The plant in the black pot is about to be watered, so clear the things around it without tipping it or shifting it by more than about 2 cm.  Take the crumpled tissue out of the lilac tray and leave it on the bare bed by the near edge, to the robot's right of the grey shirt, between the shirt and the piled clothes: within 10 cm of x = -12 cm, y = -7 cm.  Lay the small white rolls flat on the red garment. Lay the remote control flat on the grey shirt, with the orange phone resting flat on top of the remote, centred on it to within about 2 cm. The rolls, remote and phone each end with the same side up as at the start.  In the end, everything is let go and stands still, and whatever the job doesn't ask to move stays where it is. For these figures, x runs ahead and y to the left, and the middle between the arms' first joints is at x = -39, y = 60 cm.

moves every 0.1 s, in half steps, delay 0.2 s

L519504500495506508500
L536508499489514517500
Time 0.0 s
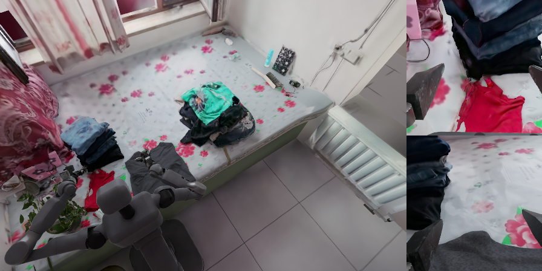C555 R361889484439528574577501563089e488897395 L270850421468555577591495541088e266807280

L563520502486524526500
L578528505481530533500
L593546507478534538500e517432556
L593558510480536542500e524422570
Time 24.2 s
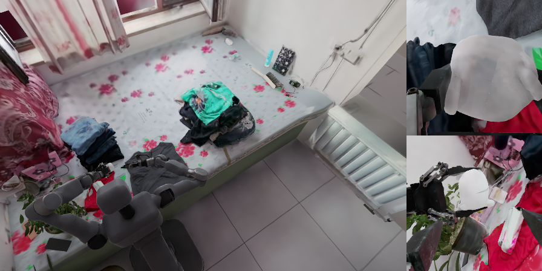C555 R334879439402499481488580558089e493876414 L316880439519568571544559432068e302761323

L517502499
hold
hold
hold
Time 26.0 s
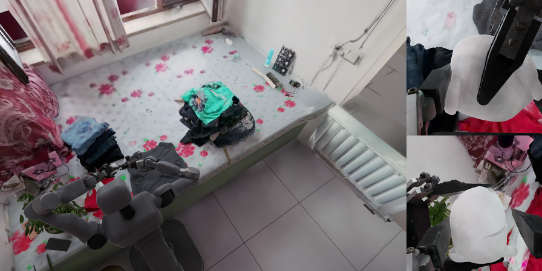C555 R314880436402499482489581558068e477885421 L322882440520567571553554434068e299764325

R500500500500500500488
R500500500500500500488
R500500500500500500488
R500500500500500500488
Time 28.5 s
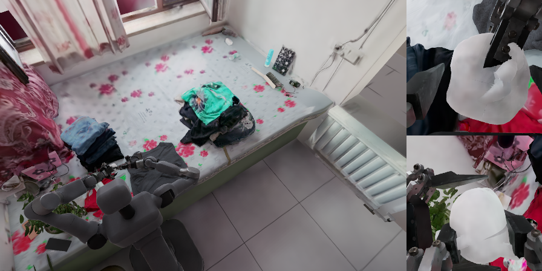C555 R315879436402499482489581558046e478884421 L322881439520567571553554434088e299763323

R587492542502502494500 L487432416493492496500
R605500544504506486500e590384489 L489432398489486491500
R616508541507508481500e596354480 L493442384484482488500
R629520535511512471500 L499456376479476484500e536514347
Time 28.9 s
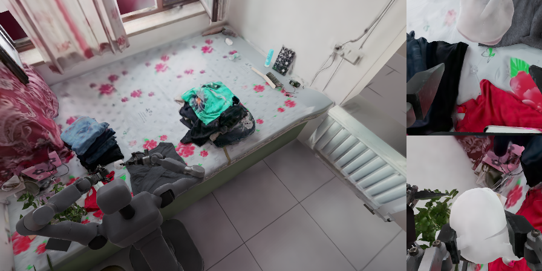C555 R329877443402502483491581558046e489871419 L319870426520569569557550434088e302760303

R633528533510514466500 L501466372477472480500e539526357
R636530528511512464500 L506472371475472479500
R638532529511512464500 L504474372475470479500
R643538530510514462500 L505478373475468479500
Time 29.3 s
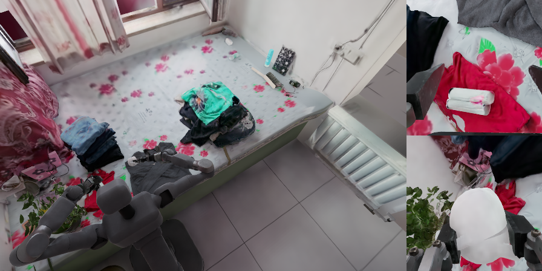C555 R355878452402519492510577563046e504836413 L319862400518578560573531439088e310763274

R643536532509516463500 L508482372475468479500
R640528533510516466500 L511488372477466480500
R639524535510516466500 L508492372477464480500e640530433
R639522535510514466500 L504502372476460478500e653524453
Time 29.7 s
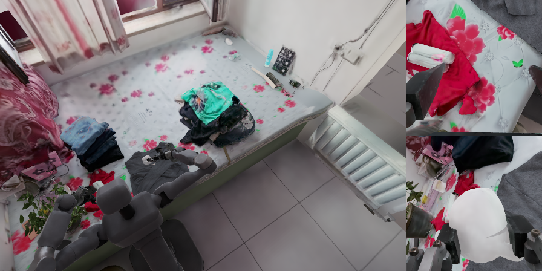C555 R382884458409542503533567567045e502797402 L321859373518586548588508453088e326769253

R641522536512514467500 L495508371475456479500
R643522539512516467500 L483520375480456480500
R642520538511516469500 L468528382483454482500e615518505
R640518537511516469500 L449544398489452488500e607496530
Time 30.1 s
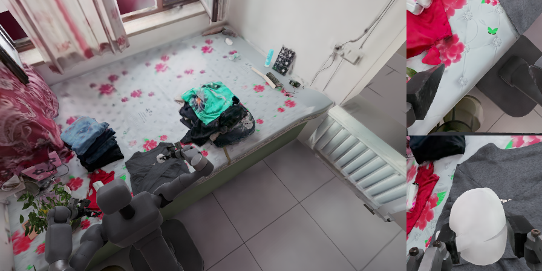C555 R410889465422561515554551567045e497781390 L321860346519591537597488480088e351775243

R641518536512516467500 L430554410492448495500
R643518537512516467500 L419564429500450500500
R643518537511516469500 L411568443506454506500e517478530
R642522538509516468500 L410572452509456508500e502468534
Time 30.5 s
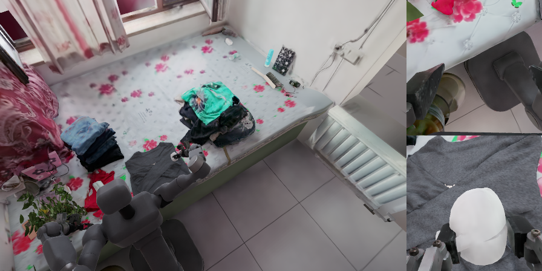C555 R438893472440575527570532564045e492773384 L308869326511593535598483514088e367777246

R640526537509516468500 L409576449508454510500
R634536539508514472500e509512513 L411576457510456511500
R629546540508512477500e519524522 L412576463513458513500e449496487
R608558543504508486500 L410578466514456516500e439500485
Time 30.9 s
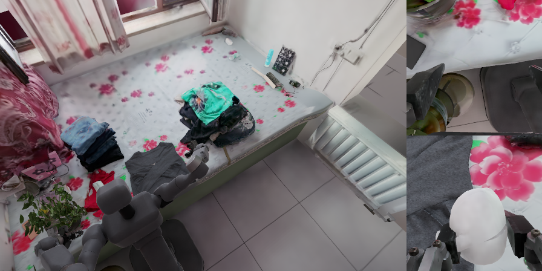C555 R466897480461584538581511558045e490771383 L287883315490591540590491543088e365774247

R593566540501504491500 L409582463511454516500
R571564534 L412586474513454518500
R552554526 L413588480513452520500
R526532514 L420590487515450521500
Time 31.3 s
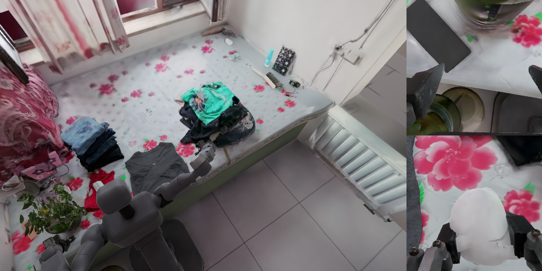C555 R486908488471586542584502554045e495778389 L266898308464584541573498569088e352778241

R512514503 L429590492517448522500
R503502499 L451578499517450522500e368596468
L468564498515452521500e367596489
L493542500510462514500
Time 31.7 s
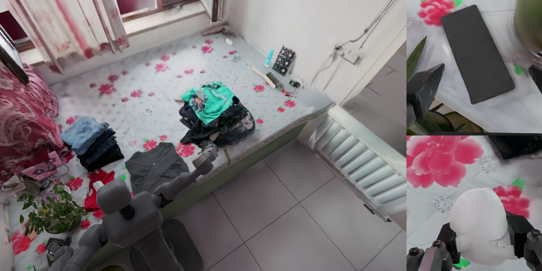C555 R491913491471586542584501554045e497783394 L248914304435570530543501590088e330795231

R502504497 L508524505509472508500
R501502498 L507508507507486504500
L508506505
hold
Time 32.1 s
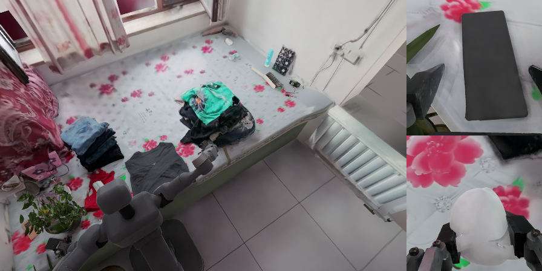C555 R491913491472586542584501554045e497783394 L245921304422560517519498598088e311809230

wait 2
L503506502500496500500
L504512505500492500500
L507516512501490498500
L505510508
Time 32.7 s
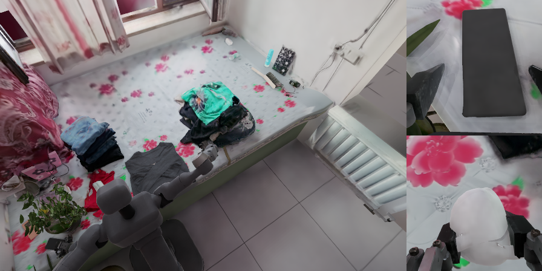C555 R491913491472586542584501554045e497783394 L246922304421560514516497599088e309811230

L503510507
L502512501498496499500
L502514501
L499514502e491522499
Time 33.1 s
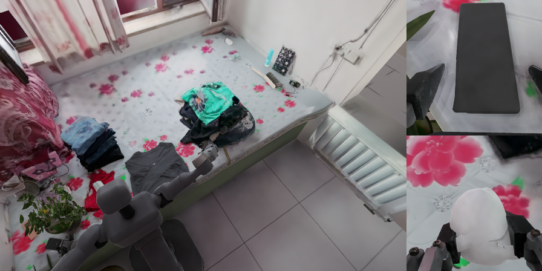C555 R491913491472586542584501554045e497783394 L246924305421561512512497599088e304815232

L499516497e498520496
L498516496
L499514497
L498514496
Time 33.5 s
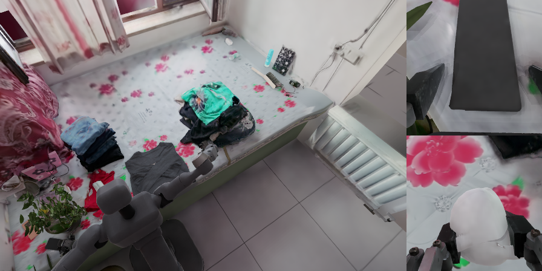C555 R491913491472586542584501554045e497783394 L247926306421561511511497599088e301818232

L498512496
L498508496e503514495
L498506499e508514491
L498506496
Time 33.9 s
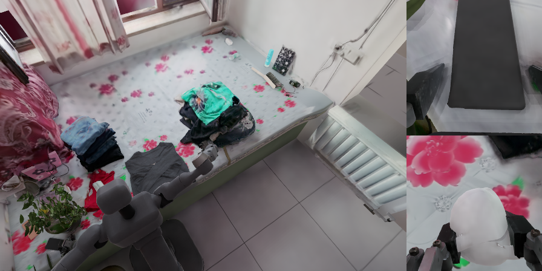C555 R491913491472586542584501554045e497783394 L247929306421561511512497599088e299820233

L498508496
L499508494
L502510494
L500500500500500500500
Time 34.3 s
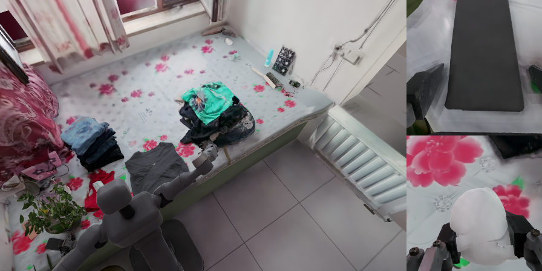C555 R491913491472586542584501554045e497783394 L246929306421560511511497599088e300822232

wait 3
L501500498
L501498498
L500498500500500500468
L499498502500500500468
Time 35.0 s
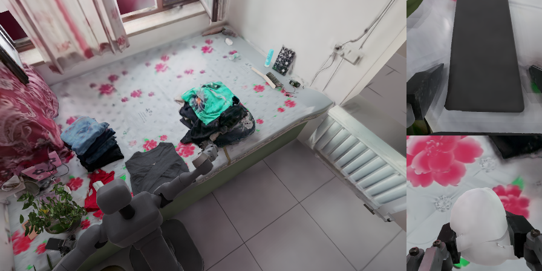C555 R491913491472586542584501554045e497783394 L246929306421560511511497599089e300822232

L500500500500500500475
L503502499500500500486
L503502499500500500486
L503502499498500499486
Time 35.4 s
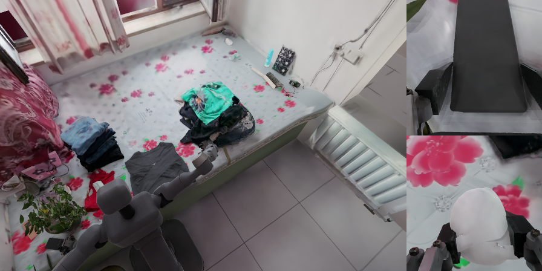C555 R491913491472586542584501554045e497783394 L246928306420560511511497599071e300822232

hold
hold
hold
hold
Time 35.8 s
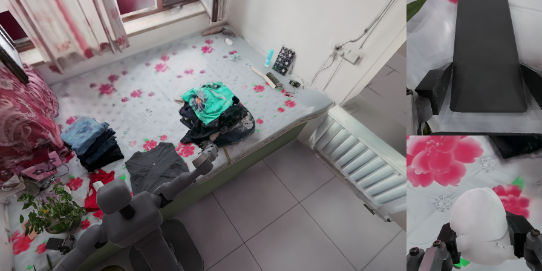C555 R491913491472586542584501554045e497783394 L246928306420560511511497599071e303820231

R503518499503502499500 L498478492499508497490
R503536499 L494454484498514492490
R500544493 L479428465494526487490
R499540497 L466414464491540485490
R503532499 L462410445484542485490e626382519
R504528498 L466414438480542483490e582394538
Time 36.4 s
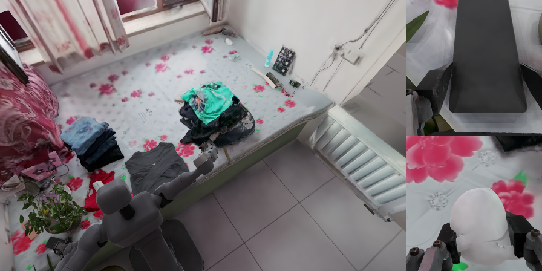C555 R491919491472586543584501554045e499786396 L247921304431569522528497596071e322809227

R504520500 L494412432475538477490
R504516500 L517406425471532474490
R506510499499502497517 L551410442476522475490
R505508496499502497517 L572420454480514475490e557386603
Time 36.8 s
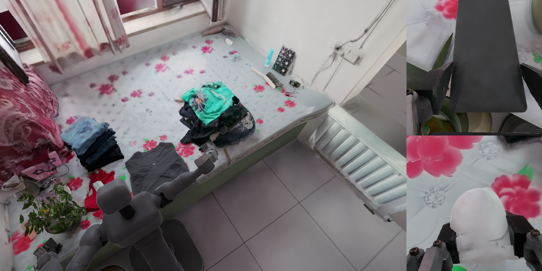C555 R491923491471585543584501554045e500789397 L247906293454584530555500583071e341787234

R503506495498500499540 L593436484487516475490e553390614
R501502498500500500531 L604446498491518473490
R500500500500500500522 L610458525503524473490
R500500500500500500507 L605462541511528476490e533460567
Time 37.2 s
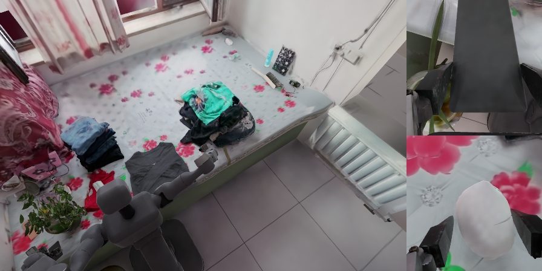C555 R491925490473586543585500553066e500789398 L261892287473593526564497577071e352770249

R506480490 L602466556514532478490e518462564
R513460480 L600472555512534477490
R519432474 L596470569514536478490
R520418472 L592464571515534481490
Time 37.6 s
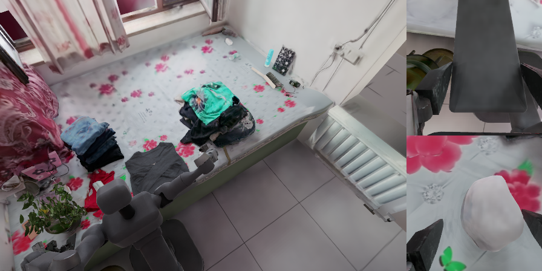C555 R492923489472586543585500553088e499787396 L287884297500593536576477560071e360762262

R518404476 L590460574512534484490
R516398479 L587460575513534487490
R511410486 L586460581513536487490
R508426491 L583460582514534490490
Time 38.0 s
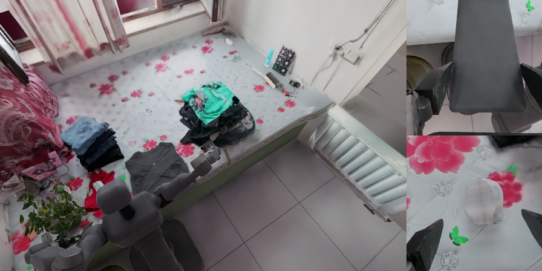C555 R496907484472586543584501553088e494777388 L306876312523587543583459538071e363762263

R500462496 L579466588513536491490e486512474
R499484502 L577472592513536494490e465512466
L570482599513540499490
L565492603513540501490
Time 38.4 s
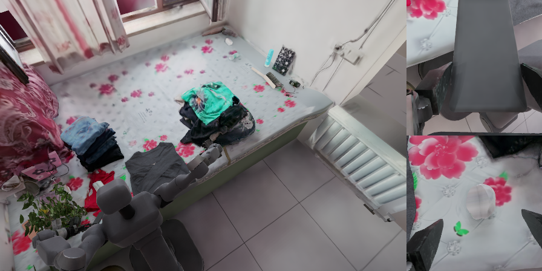C555 R498895482473586543585500553088e490771382 L322868330540580545585449514071e361762262

L561508605514540504490e390480520
L556518605517540506490e375480536
L557530603519538507490
L556540602521536508490
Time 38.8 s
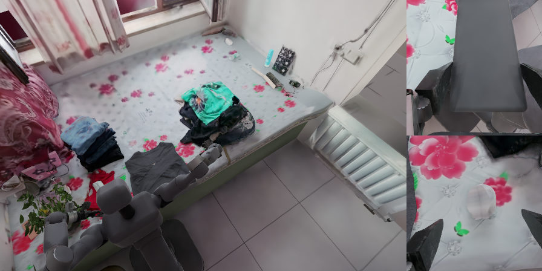C555 R497895482473586543585500553088e490771382 L334867353550575543586451486071e344760264

L560552595524536511490
L562558592526534512490
L568566584526532512490e388510627
L569574577529530511490e396520645
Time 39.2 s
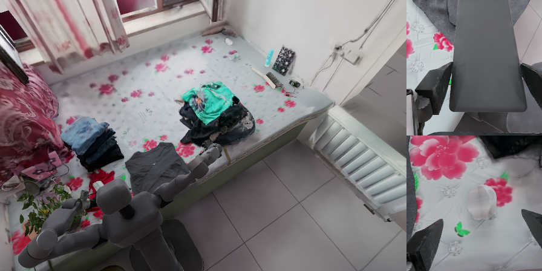C555 R497895482473586543585500553088e490771382 L344875375554572543583462458071e319757281

L572580570529530507490
L574586559526528507490
L570592554525526506490
L573596549526526505490
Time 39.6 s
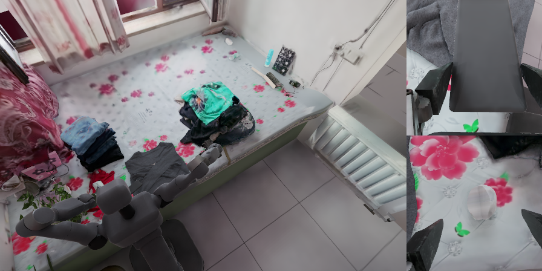C555 R497895482473586543585500553088e490771382 L356890391557568547575481436071e301762310

L562602537521520501487e440618654
L552604526514516500500e428636620
L533586519508508495500
L500500500500500500500
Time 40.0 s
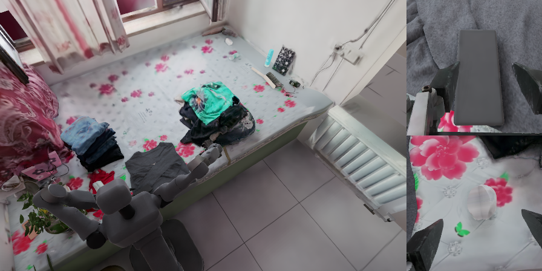C555 R497895482473586543585500553088e490771382 L368910401562562548564496423057e293776343

L500500500500500500500
L508502505
L510516499
L502500504
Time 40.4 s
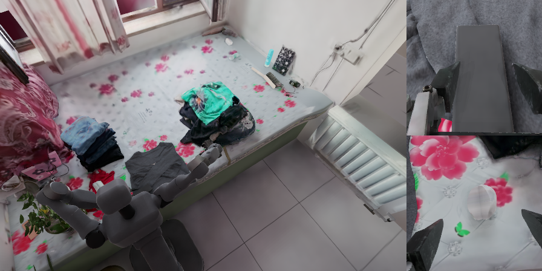C555 R497895482473586543585500553088e490771382 L370915402563561548563497422057e288785349

L502498504
L502498504
L502498504
hold
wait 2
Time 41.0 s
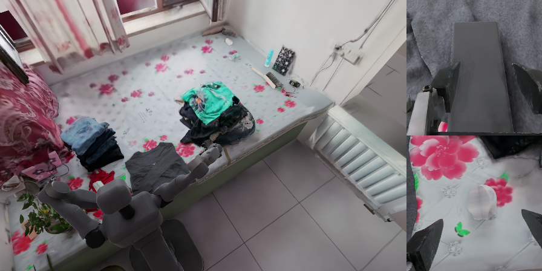C555 R497895482473586543585500553088e490771382 L371917402563561548562497422057e288787351

hold
L501502503496498507532
L500504507491496511532
L504500509489498514524e493494486
L504502509490498515508e483504482
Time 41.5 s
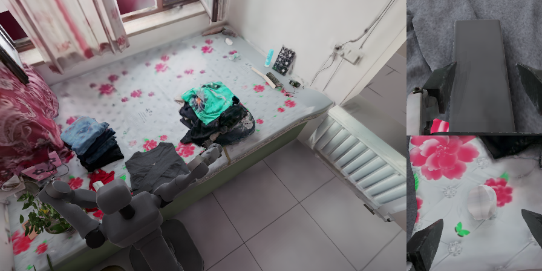C555 R497895482473586543585500553088e490771382 L370917402561564547564497423073e289786352

L507498514492496512500
L505504510491498511500
L504514509494498510500e488518507
L499520509496498507500e472536506
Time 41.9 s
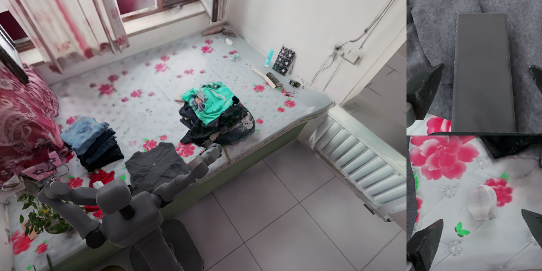C555 R497895482473586543585500553088e490771382 L371918404553573543565497424088e289786351

L503524502
L501526503
L500522500e473540504
L498514499e467538493
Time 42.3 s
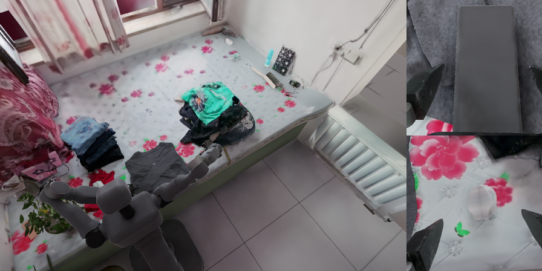C555 R497895482473586543585500553088e490771382 L371922405550576541566498425088e287789353

L502504501500498500468
L502500501500500500468
L501500498500500500476
L499502497500500500486
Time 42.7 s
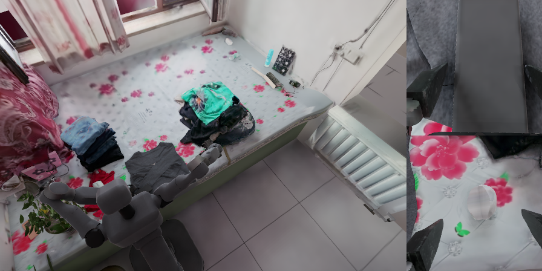C555 R497895482473586543585500553088e490771382 L371925405549576542566498425076e283795353

L499502497500500500486
L499500497498500499486
hold
hold
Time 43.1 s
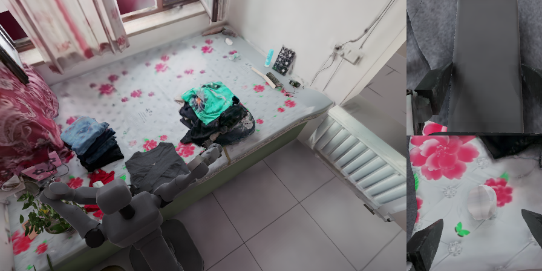C555 R497895482473586543585500553088e490771382 L371925405550576542566498425072e283795353

hold
hold
L500482500
L500466500
L515460507502502501490
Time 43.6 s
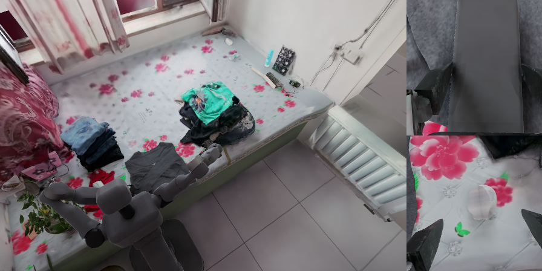C555 R497895482473586543585500553088e490771382 L371925405550576541566497425072e283795353

L526466514502504501490e495498492
L538482519500506500490e495518511
L540494526
L530514519501504498490
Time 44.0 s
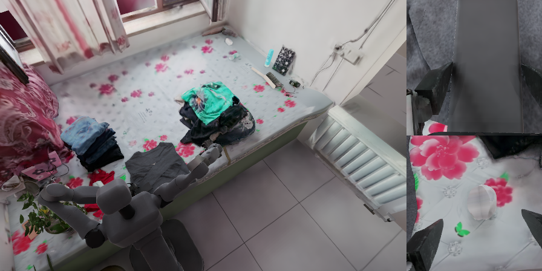C555 R497895482473586543585500553088e490771382 L373919406549577540565498424072e284792351

L519526512
L507526507e483546515
L504520505e475548505
L504512505
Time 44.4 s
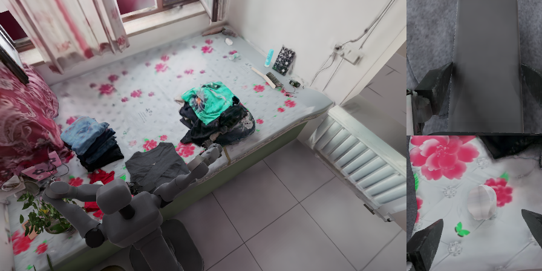C555 R497895482473586543585500553088e490771382 L378922409550577539564498423072e284797356

L505506503
L502502504500500500518
L502500504500500500518e492514497
L502500504500500500515e490512496
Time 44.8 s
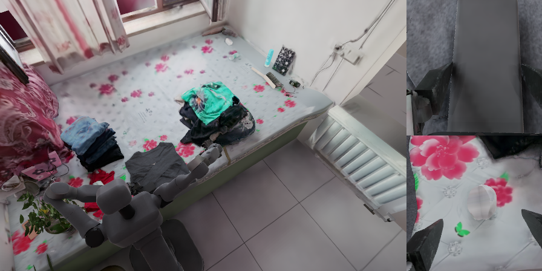C555 R497895482473586543585500553088e490771382 L378925409550577539564497423072e281803356

L502498504501500498505
L502498504
hold
hold
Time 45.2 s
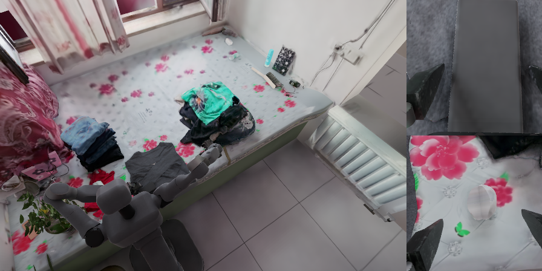C555 R497895482473586543585500553088e490771382 L379925409550577539564497423088e280804356

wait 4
L493476493
L486450489499500502500
L470426469492504505500
L457414451488506507500
L436416437484506511500
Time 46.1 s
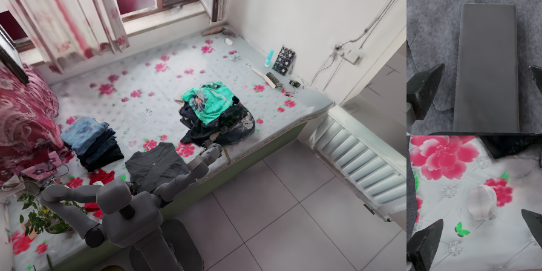C555 R497895482473586543585500553088e490771382 L376919408550578537564496423088e279799349

L426424422480506513500
L415432417479504510500
L415436414479504508500
L414440412480500506500e524450363
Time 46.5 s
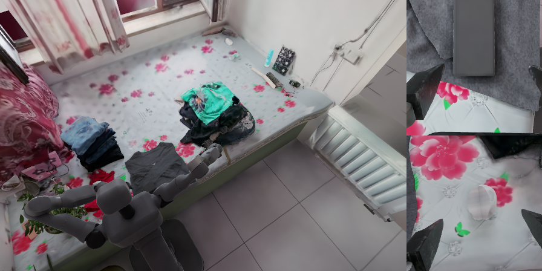C555 R497895482473586543585500553088e490771382 L363903394545586524561490421088e278784326

L416440413482498505500e538452363
L420440406484496506500
L429438403485492505500
L445438396487490501500e547506345
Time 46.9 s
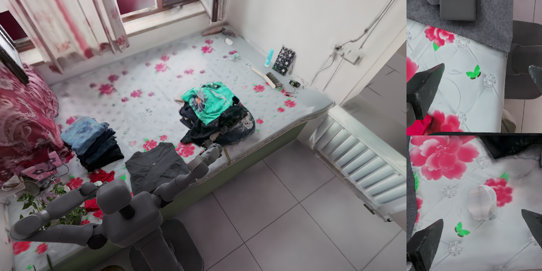C555 R497895482473586543585500553088e490771382 L346891375542590510560480423088e281777298

L453438392490488501500e574504343
L458444383492484505500
L467450381492480505500
L466466379495474504500e654532345
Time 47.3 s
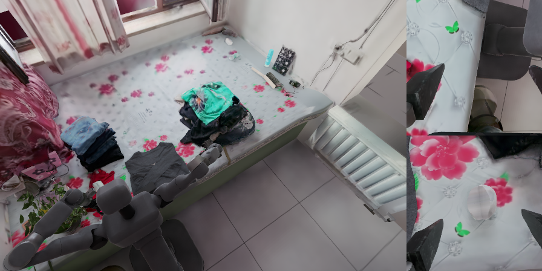C555 R497895482473586543585500553088e490771382 L334878353540592504566474429088e292779268

L460480377498468503500e694532360
L450506382502460501500
L439526392504456500500
L427544413510458499500e655504480
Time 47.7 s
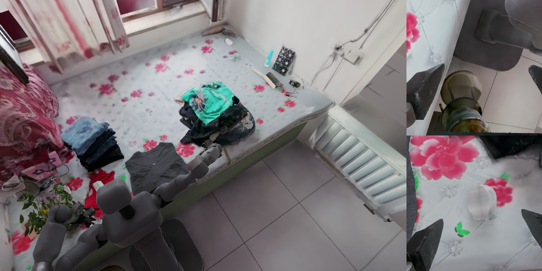C555 R497895482473586543585500553088e490771382 L325872328536593507578474444088e322784240

L414554431515460498500e608478512
L397560441517460499500
L392560454522462500500
L385558469525466502500e473506494
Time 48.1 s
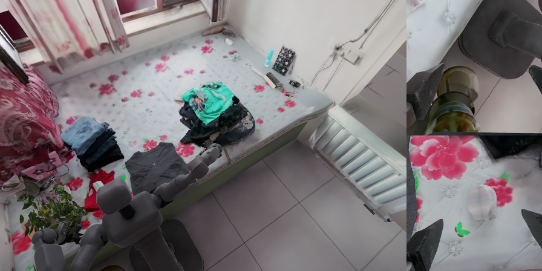C555 R497895482473586543585500553088e490771382 L308881311530593523591479465088e348787233

L381558474526468505500e458506495
L378554476525468506500
L374550481526466507500
L368544487528466508500
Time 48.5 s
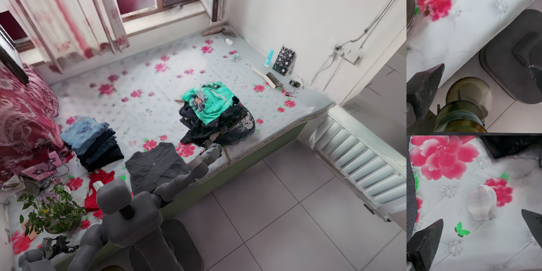C555 R497895482473586543585500553088e490771382 L284893305520588544598487483088e343790232

L366540490529466511500e447544483
L363534495529468511500e443540489
L367534493525468509500
L363530495523468505500
